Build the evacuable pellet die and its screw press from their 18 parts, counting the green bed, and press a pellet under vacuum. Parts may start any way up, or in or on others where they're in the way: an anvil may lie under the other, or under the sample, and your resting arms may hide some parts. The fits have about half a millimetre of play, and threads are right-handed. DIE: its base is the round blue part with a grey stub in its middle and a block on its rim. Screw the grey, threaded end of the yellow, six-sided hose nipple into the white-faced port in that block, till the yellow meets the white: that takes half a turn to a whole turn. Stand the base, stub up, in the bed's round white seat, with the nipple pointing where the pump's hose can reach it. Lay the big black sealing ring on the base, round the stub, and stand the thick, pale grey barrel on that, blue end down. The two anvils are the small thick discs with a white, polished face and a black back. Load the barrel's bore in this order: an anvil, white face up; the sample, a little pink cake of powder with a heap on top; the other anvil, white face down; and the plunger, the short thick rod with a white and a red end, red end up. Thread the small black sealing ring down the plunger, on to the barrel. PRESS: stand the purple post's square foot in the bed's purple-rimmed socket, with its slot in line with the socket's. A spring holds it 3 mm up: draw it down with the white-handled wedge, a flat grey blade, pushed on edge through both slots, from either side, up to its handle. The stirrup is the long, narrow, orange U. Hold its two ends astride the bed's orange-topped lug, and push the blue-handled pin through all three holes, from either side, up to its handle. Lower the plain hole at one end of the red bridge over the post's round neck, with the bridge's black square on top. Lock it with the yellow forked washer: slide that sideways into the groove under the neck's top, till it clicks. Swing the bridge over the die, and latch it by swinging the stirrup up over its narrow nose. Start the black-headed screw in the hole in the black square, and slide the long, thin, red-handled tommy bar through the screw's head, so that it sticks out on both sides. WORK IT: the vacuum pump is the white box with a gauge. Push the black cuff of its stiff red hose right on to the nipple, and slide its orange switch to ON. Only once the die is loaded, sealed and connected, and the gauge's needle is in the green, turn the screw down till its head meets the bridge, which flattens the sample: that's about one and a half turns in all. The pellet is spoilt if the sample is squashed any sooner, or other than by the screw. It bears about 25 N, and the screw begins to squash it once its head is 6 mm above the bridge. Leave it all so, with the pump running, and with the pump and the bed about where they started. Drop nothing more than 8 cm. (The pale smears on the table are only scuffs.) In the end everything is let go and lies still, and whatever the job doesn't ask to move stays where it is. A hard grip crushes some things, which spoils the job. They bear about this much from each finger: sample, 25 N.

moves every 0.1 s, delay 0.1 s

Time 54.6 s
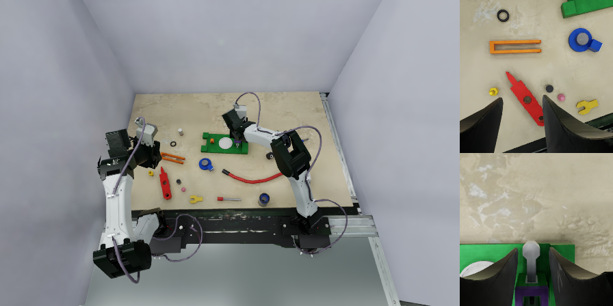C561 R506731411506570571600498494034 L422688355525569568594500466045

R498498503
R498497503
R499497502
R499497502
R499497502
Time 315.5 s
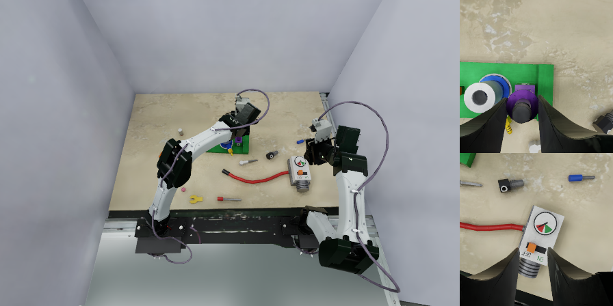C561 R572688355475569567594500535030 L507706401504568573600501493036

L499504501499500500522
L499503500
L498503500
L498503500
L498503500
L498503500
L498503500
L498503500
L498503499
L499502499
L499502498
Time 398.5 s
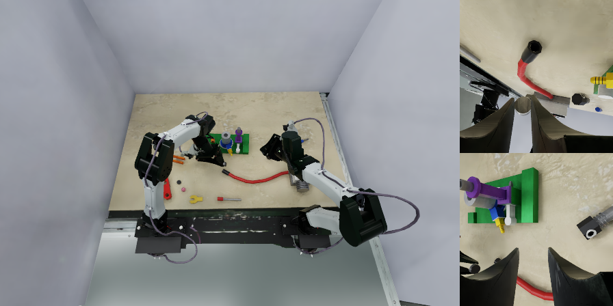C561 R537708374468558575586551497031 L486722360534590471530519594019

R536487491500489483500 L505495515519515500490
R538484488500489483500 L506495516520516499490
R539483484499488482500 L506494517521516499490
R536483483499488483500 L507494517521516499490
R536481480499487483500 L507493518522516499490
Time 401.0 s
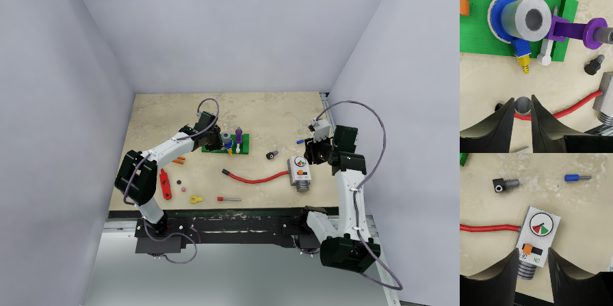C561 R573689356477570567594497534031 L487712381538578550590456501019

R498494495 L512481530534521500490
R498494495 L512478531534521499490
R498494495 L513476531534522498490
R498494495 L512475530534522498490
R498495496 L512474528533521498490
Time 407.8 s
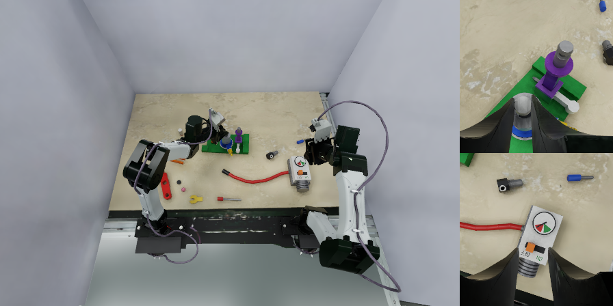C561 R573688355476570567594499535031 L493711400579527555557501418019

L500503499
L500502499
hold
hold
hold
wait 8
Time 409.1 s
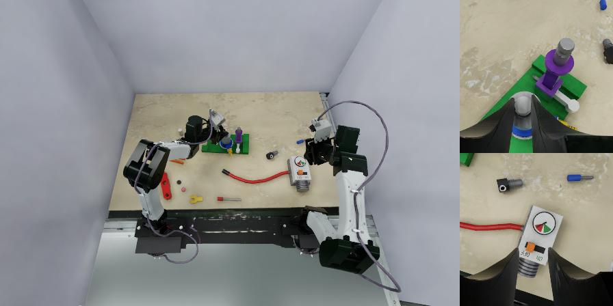C561 R573688355476570567594499535031 L493711400579528555557500418019

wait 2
L500502500
L500504500499500501490
L500505500
L500505500
L500503501
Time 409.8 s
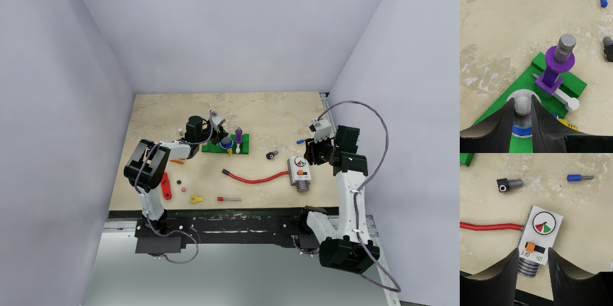C561 R573688355476570567594499535031 L493713400579529554557499418019

L500503501
L500502501
L500502501
hold
hold
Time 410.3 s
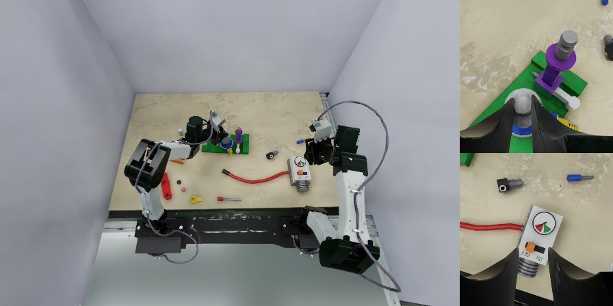C561 R573688355476570567594499535031 L493714400579530554557499418019

hold
L500500501500500500526
L500499501500500500526
L500499501500500500522
hold
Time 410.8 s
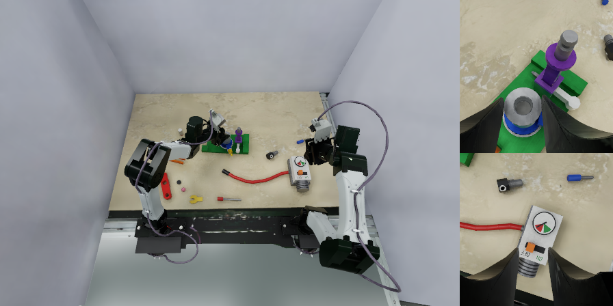C561 R573688355476570567594499535031 L493714400579530554557499418044

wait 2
L500487500502500499500
L500474500505499498500
L486474496505500503500
L471474492506501509500
L469476491506501510500
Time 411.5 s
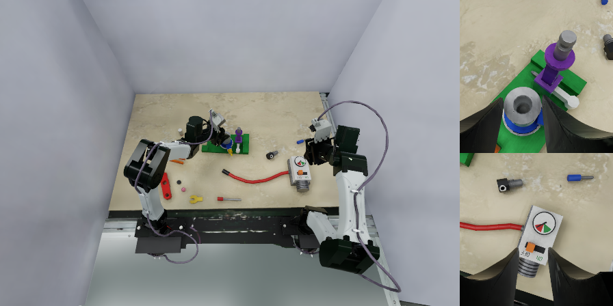C561 R573688355476570567594499535031 L491711399578531554557501418044

L464490486505503513500
L465507479501505516500
L461520472498507518500
L461519468497508518500
L460514466498509517500
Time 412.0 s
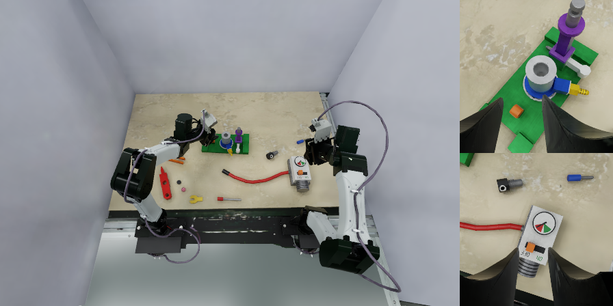C561 R573688355476570567594499535031 L476711395573542553554511417044

L462512464498510517500
L474508470499509513500
L476510466498510511500
L475511462497510511500
L470512457496511511500
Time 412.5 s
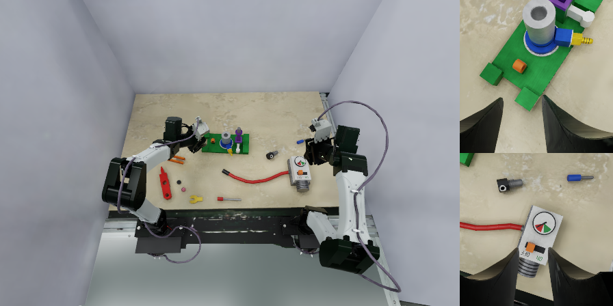C561 R573688355476570567594499535031 L464715386569555547545517413044

L478507465497509509500
L481506463497510508500
L482508458496512507500
L478510450494513507500
L482506459495510505500
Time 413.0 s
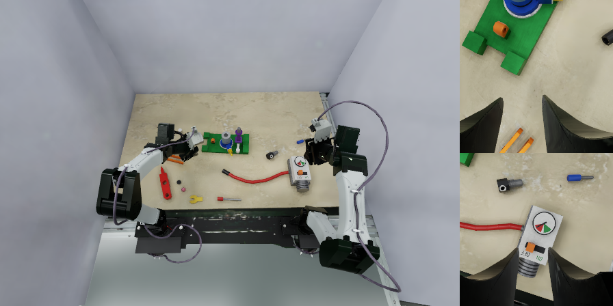C561 R573688355476570567594499535031 L455718375566564539536519409044

L486505457495511504500
L488506452495513503500
L486507444493514503500
L490505454494511502500
L493504452494512501500
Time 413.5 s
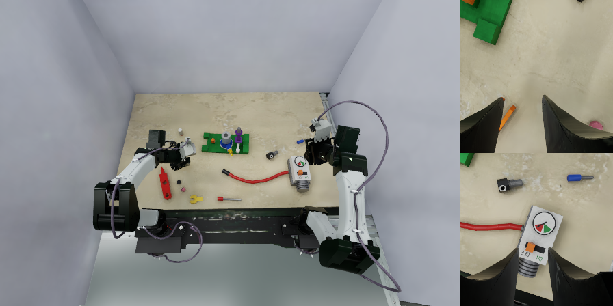C561 R573688355476570567594499535031 L447719363565569531527517405044

L496504448494513499500
L495504442493513498500
L496501441493513497500
L500500443493513496500
L503501452493511496500
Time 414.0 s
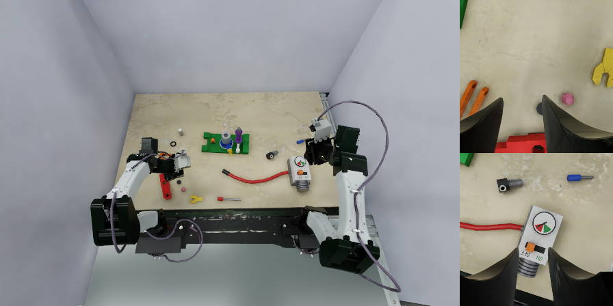C561 R573688355476570567594499535031 L443719349566571522516515402044

L505506457493510495500
L506510463493508495500
L507510470494507495500
L507510477495505496500
L507508483496504496500
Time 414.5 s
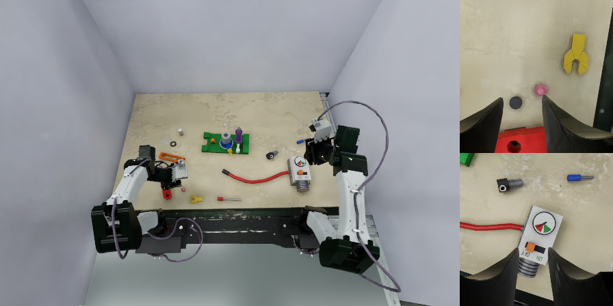C561 R573688355476570567594499535031 L443723340568572514509511401044

L507508486496503496500
L506509489497503496500
L506509490497503496500
L506508491497502496500
L506506491497502496500
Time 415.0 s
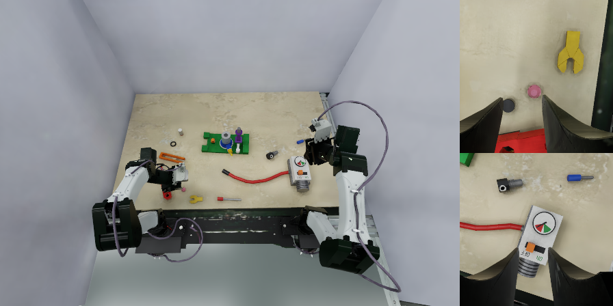C561 R573688355476570567594499535031 L443726339568572512507510401044

L506506491498502496500
L506506491497502496500
L506506490497502496500
L506503491497502496500
L506502491497501496500
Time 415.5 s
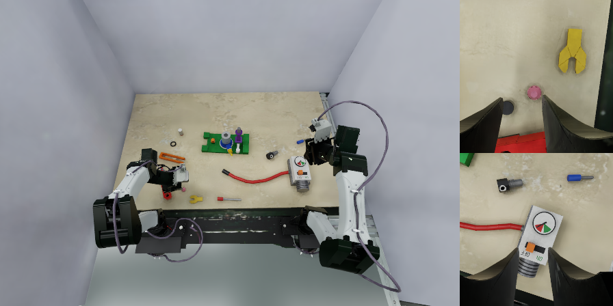C561 R573688355476570567594499535031 L443728339568572511507510401044

L506501490497501496500
L506501490497501496500
L506501489497501496500
L506500489497501496500
L506500489497501496500
L506500490497501496500
L506500490497501496500
L506500490497501496500
L506500490497501496500
L506500490497501496500
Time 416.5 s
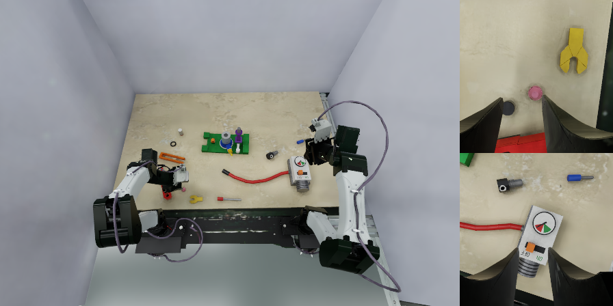C561 R573688355476570567594499535031 L443728339569572512506510401044

L506499490497501496500
L504499492497501497500
L503499494
L502499495
L501499496
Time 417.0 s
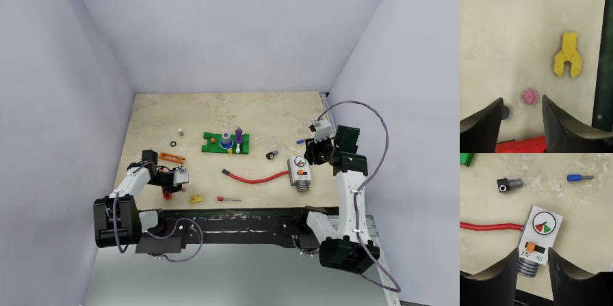C561 R573688355476570567594499535031 L444728338571570510506508401044

L501499496
L501499496
L501499496
L501499497
L501499497
L501499497
L501499497
L500499497
L500499497
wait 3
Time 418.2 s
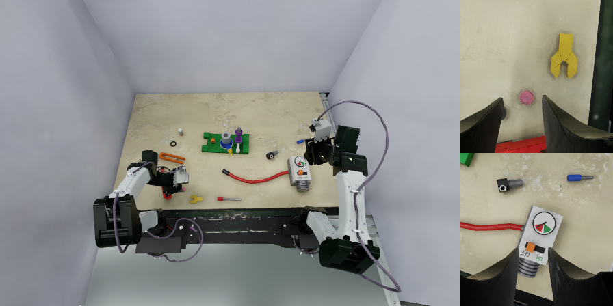C561 R573688355476570567594499535031 L444728337571570509506507400044

hold
hold
hold
hold
L500504501499501500500
